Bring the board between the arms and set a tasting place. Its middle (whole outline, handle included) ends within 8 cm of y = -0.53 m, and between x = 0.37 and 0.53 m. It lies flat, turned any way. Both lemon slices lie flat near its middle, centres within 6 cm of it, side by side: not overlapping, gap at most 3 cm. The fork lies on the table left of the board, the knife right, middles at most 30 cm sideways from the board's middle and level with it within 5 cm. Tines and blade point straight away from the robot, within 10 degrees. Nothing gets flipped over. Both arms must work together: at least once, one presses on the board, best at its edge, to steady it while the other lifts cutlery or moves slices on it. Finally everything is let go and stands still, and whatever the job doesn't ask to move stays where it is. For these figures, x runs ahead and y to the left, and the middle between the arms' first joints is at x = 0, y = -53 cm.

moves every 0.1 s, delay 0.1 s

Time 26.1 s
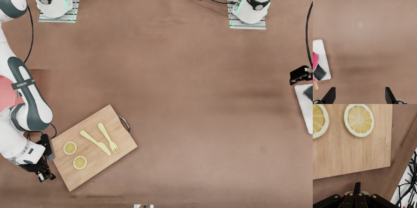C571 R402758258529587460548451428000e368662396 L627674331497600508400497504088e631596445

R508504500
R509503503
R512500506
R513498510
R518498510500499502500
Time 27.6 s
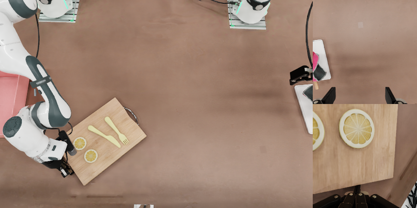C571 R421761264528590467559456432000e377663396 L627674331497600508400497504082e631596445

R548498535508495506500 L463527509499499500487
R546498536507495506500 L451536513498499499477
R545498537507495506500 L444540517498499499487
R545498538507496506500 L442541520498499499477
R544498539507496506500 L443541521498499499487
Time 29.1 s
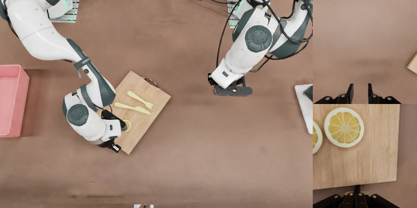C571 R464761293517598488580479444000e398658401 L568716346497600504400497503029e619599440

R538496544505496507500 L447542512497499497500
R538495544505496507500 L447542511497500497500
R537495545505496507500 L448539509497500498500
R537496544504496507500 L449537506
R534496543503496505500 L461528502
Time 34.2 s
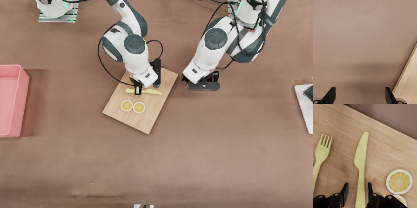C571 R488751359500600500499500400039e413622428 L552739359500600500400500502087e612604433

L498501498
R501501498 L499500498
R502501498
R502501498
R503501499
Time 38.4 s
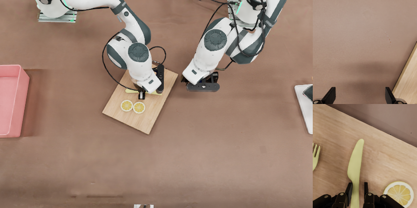C571 R492757356501600501498501400023e416629424 L552739358500600501400500502087e612604433

R498511502500498502479
R498504502500498502479
R498496502500498502486
R495483503500500502486
R492470503500503502486
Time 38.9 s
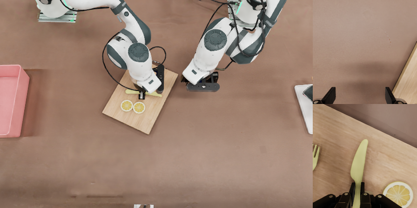C571 R492757356501600501499501400014e415628424 L552739358500600501400500502087e612604433

R478470504500514502490 L493502503500496500491
R464473507500524502490 L486503506500492500491
R445482512500538502490 L465507515500480500481
R429489517501547501490 L445510523500470500489
R422493519500553501490 L425515529500460500480
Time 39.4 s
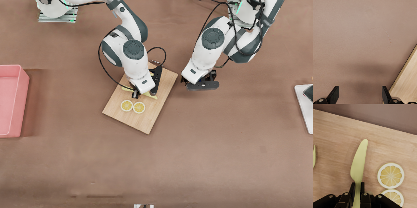C571 R486751355500600501474501404014e412623426 L548739361500600501401500490074e610605433

R419493520500555500490 L412519530500455500490
R419491521499556500490 L407523527500452500481
R421490521499556499490 L407527524500451500490
R423491521499556499490 L409528522500451500481
R425493522499556499490 L411528521500451500489
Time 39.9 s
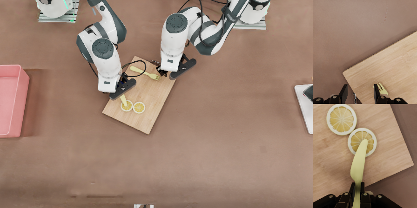C571 R462752357499600501422500437014e405614431 L522742375500600500419500442050e599608434

R435503521499549499490 L423526516501458500490
R445513520498542499490 L435525513501465500500
R463516517498529499490 L456521504501477500500
R477516514499518499490 L473518497501486500500
R488512511499510499490 L486513494501492500500
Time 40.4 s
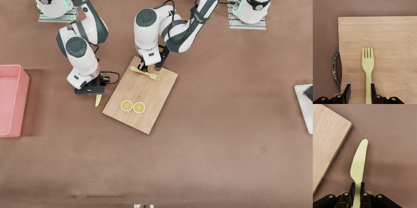C571 R439756361499600501400499492014e400608435 L496748384500600500458500409039e584619435

R494510506499506499490 L492510493500496499500
R496507504499504499490 L494508495
R496504504499503500490 L493508497
R496502503 L493508498
R497500503498502500490 L493508498
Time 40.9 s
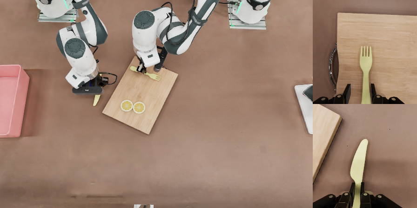C571 R438759362500600502400500497014e400609434 L495749383500600500462500407039e582620434

R497499502 L494508498
R497499502 L495507499
R496500503 L497505499
R496499504 L499502499
R497499504
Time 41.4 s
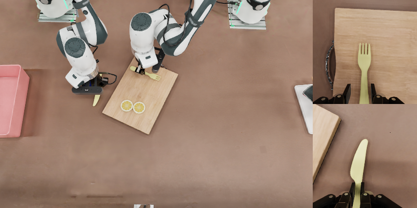C571 R437760362500600500400500498014e401609434 L493752383500600500463500407039e580623434

R499497503 L501497500
R500496502 L502497501
R500496501 L502497501
R500496500 L502498501
R500496501 L502498501
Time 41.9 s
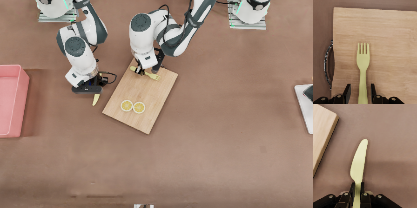C571 R437760363499600500400499499014e401609434 L493752382500600500463500407039e580623434

R499498501 L502498501
L502498501
L502498501
L502498501
L502498501
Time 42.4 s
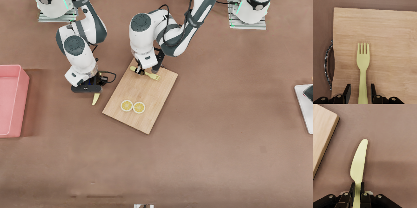C571 R437759363500600500400500499014e400609435 L493751382500600500463500407039e580623434

L502499501
L502500501
L502501502
L502501501
hold
hold
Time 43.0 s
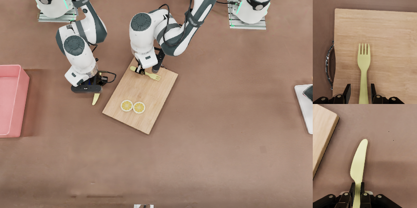C571 R437759363500600500400500499014e400609435 L493751383501600500463500407039e580623434

hold
hold
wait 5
R501502500501499499522
R501503500501498499522
R502495500501498499522
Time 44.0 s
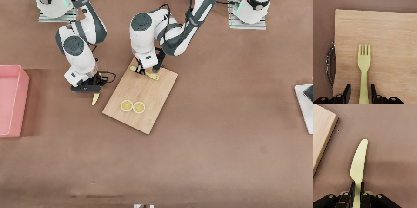C571 R437759363500600500400500499018e400608435 L493751383501600500463500407039e580623434

R502487500501498500512
R504475498501499500500
R505463496500500500500
R513466482499506500506
R519474471499513500506
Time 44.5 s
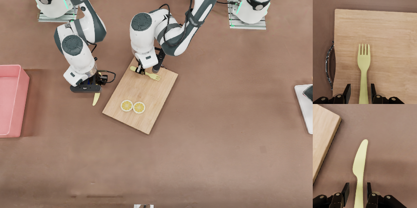C571 R437756363500600502400500498036e399607436 L493751383500600500463500407039e580623434

R531486451499523501512
R541497435499530501507
R550506424500534502513 L497503499
R555514418500535502507 L493505497500499501500
R549525427500530503514 L488509494
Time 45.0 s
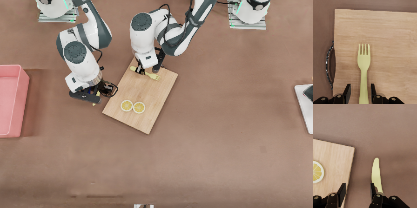C571 R448746347503600501404502528051e402611433 L493751383500600500463500407039e580623434

R542532437499524503507 L482513491
R528533457499516503507 L483516491500498501500
R518529472499510503500 L483518491
R510522484499505503500 L486517493
R506516490499503502500 L489515494
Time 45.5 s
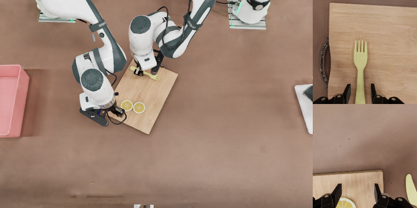C571 R460755331502600502413501550062e411627422 L491754382499600500464500407039e579625433

R504511493499503502500 L490512495
R503510493498503502500 L491509495
R503509493498503502500 L491508495
R503509493498502502500 L491508496
R504510492498502502500 L492509496500499500491
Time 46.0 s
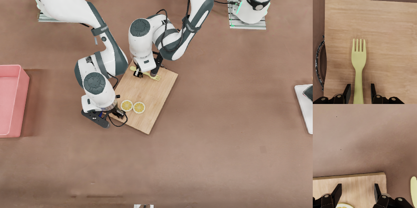C571 R460758330502600503414500550062e412630420 L490757381499600501464500407039e578627432

R504510492498502501500 L492509496500499499491
R504510491498502501500 L492509496500499499486
R504510491498502501500 L492509495500499500494
R504510491497502501500 L492508496500499500490
R504512491497502501500 L493509496500499499495
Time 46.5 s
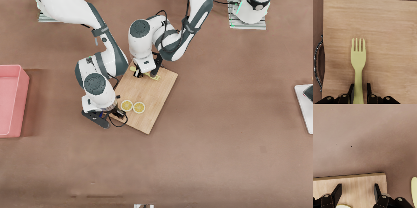C571 R460759331502600503414500551062e412630420 L490757381499600501464500407025e577628432

R504513491497502501500 L493508496500499499474
R504514491497502501500 L493508497500499499478
R504515491497502501500 L494500497500499499479
R504516491497502501500 L494493497500499499484
R504517491497502502500 L498481496500501499484
